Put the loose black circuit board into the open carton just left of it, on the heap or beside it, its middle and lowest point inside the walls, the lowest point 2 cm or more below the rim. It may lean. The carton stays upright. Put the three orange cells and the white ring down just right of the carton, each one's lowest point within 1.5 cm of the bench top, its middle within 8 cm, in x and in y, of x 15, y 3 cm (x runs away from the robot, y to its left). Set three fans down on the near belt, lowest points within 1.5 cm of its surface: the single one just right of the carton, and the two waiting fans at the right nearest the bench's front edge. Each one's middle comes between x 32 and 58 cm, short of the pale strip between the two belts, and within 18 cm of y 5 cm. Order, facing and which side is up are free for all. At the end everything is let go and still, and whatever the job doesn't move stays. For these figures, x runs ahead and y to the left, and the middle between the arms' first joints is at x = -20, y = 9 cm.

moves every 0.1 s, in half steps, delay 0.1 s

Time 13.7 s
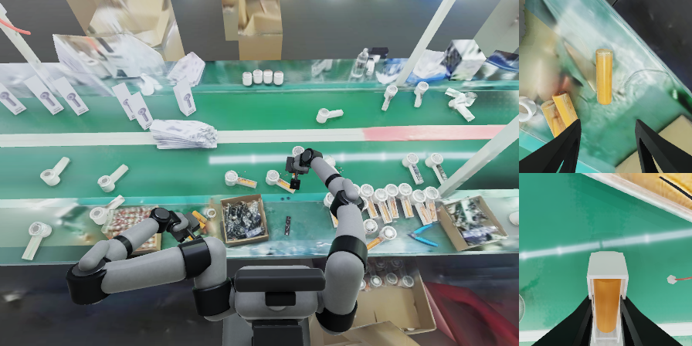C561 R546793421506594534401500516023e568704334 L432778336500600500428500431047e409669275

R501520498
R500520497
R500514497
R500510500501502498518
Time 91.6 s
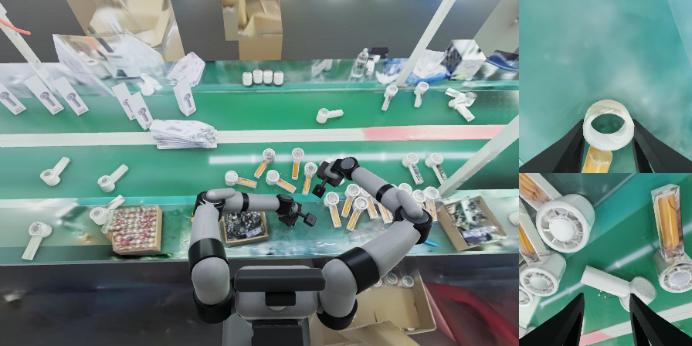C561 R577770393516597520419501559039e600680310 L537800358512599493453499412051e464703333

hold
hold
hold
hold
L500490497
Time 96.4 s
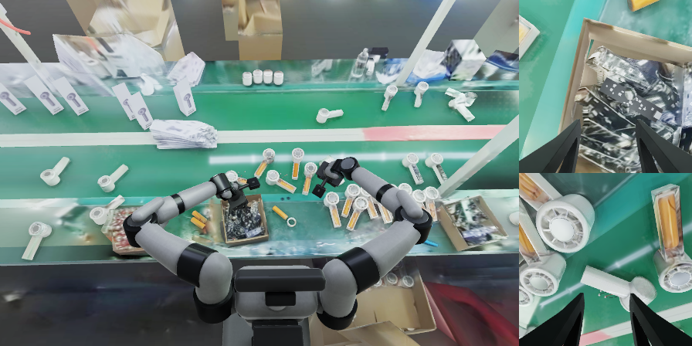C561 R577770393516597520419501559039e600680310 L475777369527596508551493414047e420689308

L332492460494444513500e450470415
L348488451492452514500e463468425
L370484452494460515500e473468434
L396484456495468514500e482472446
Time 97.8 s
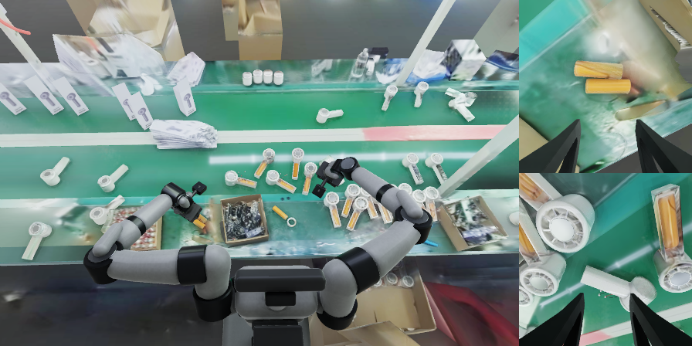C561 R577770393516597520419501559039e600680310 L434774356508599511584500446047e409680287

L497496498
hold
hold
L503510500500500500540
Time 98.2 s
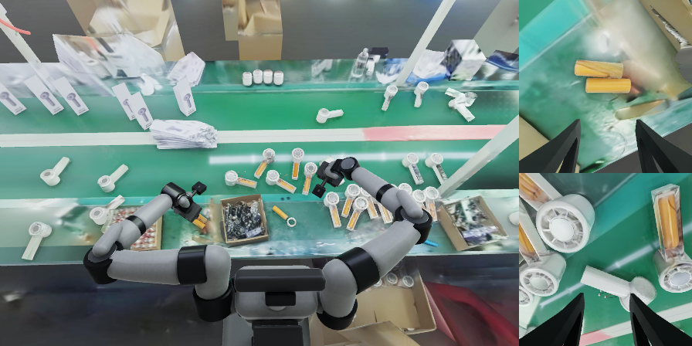C561 R577770393516597520419501559039e600680310 L434774356508599511584500446047e409681287

L503522500500500500540
L498532499500500500529
L502538497501500498510
L502536497
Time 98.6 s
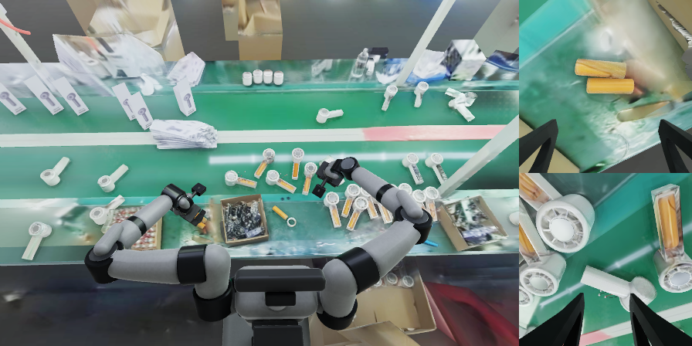C561 R577770393516597520419501559039e600680310 L434778355507599512585500447089e409682288

L501534498
L500524500
L503526500
L502530501
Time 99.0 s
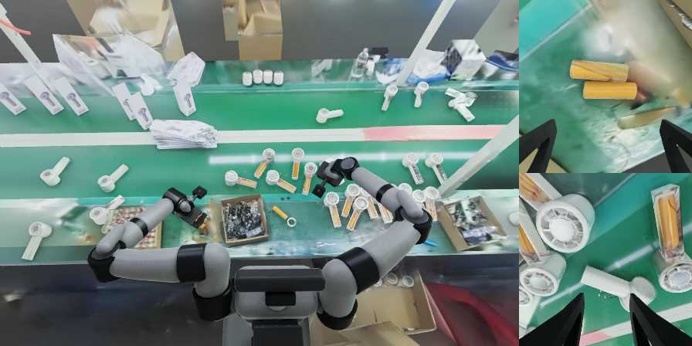C561 R577770393516597520419501559039e600680310 L433782355507599512585500447089e409685289

L503536500
L502536497
L503534500
L501534498
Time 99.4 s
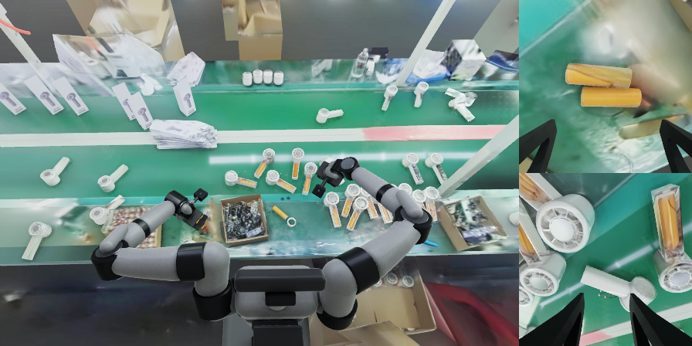C561 R577770393516597520419501559039e600680310 L433789355507599512585500447089e409688290

L503526500
L503526500
L502530501
L503534500
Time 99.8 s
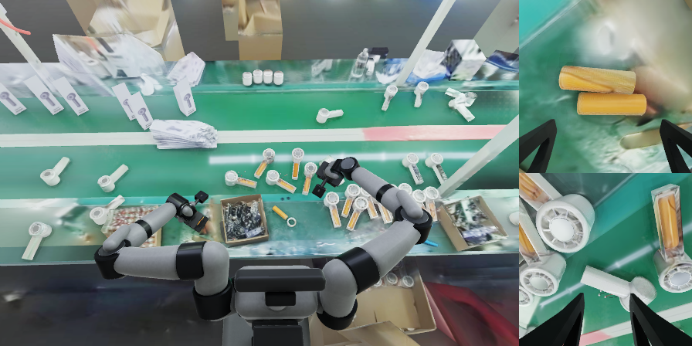C561 R577770393516597520419501559039e600680310 L433793355507599512585500447089e409691292

L503534500
L503534500
L503534500
L504526501
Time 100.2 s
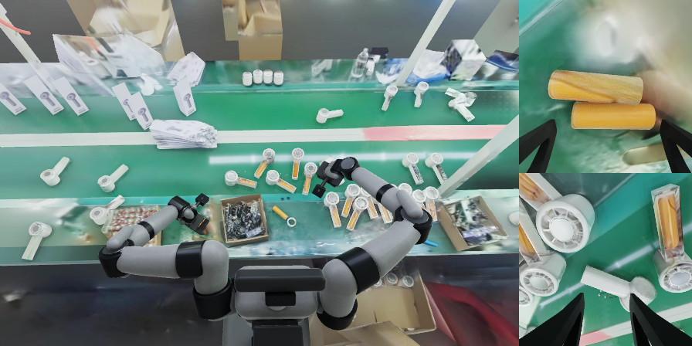C561 R577770393516597520419501559039e600680310 L433799355507599512585500447089e409695293

L503512502500502500460
L502504504500502500460
L500502503500500500460
L500500503501500498460
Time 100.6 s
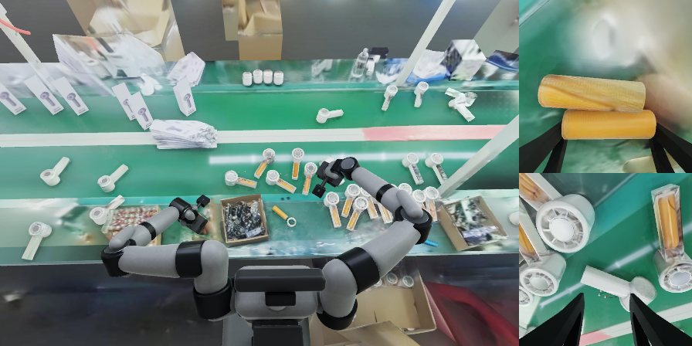C561 R577770393516597520419501559039e600680310 L434801355507599511584500446068e410696294

L500500503501500498460
L499502502500500500460
L500488503
L499476502
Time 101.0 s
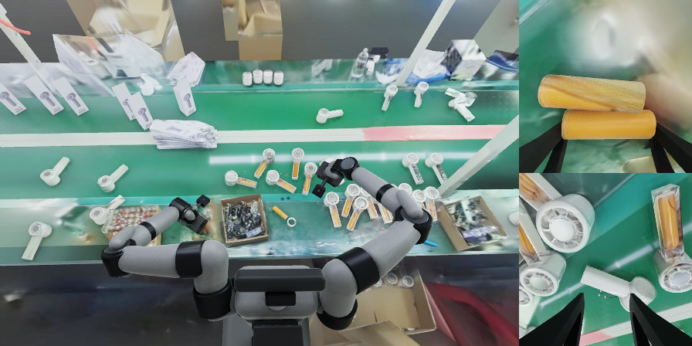C561 R577770393516597520419501559039e600680310 L434801355507599511584500446068e410695294

L500468503
L502464504
L500466500
L503470500
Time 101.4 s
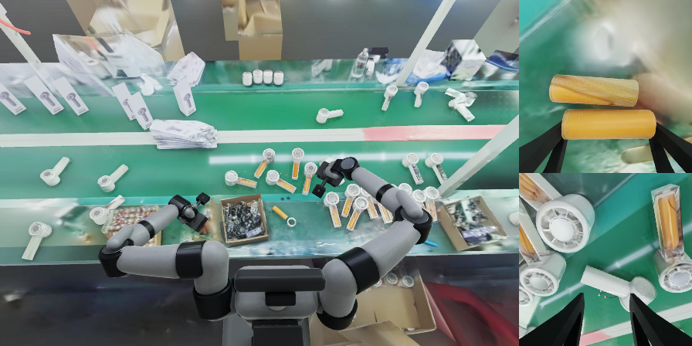C561 R577770393516597520419501559039e600680310 L434795356507599512584500446068e409693293

L503470500
L501468498
L502466501
L502466501
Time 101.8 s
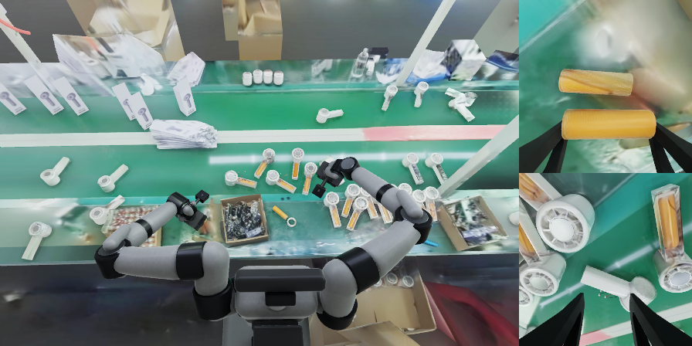C561 R577770393516597520419501559039e600680310 L434790356507599512584500446068e409689291

L503466500
L502468501
L502468501
L502468501
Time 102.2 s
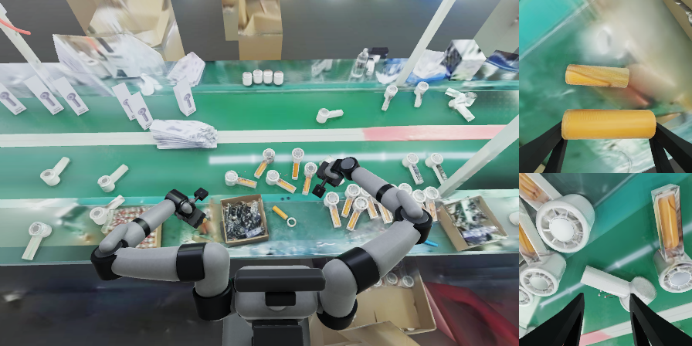C561 R577770393516597520419501559039e600680310 L434784355507599511584500446068e409686290

L503464502
L502464501
L502462504
L501466506
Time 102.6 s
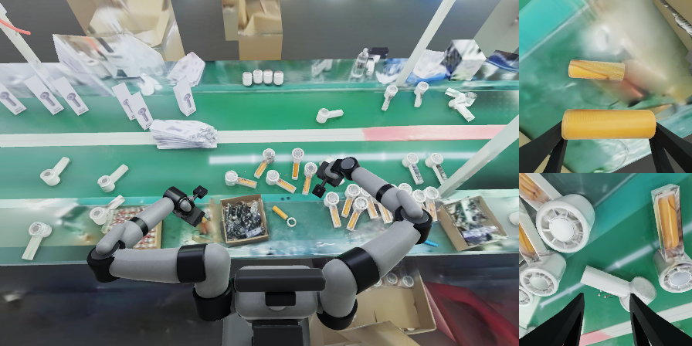C561 R577770393516597520419501559039e600680310 L434779355507599511584500446068e409683288

L501478506
L502488504
L504494501
L504494501
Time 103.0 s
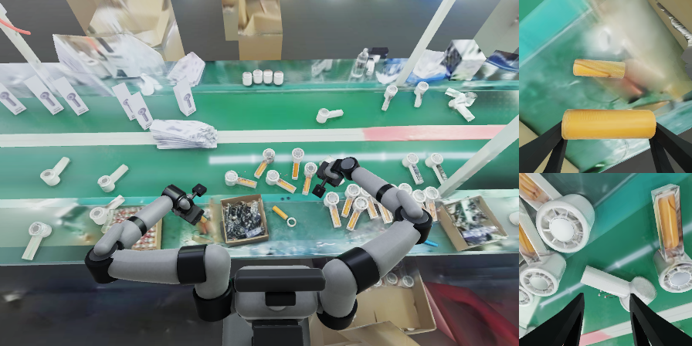C561 R577770393516597520419501559039e600680310 L434777355507599511584500446068e409681288

L503494502
L503494502
L502494501
L500494503
L502494504
L502494504
L502494504
L502494504
L502494504
L510496510504502498490e500500503
L534498522506510495490e504506512
L567502540508522489490e508514527
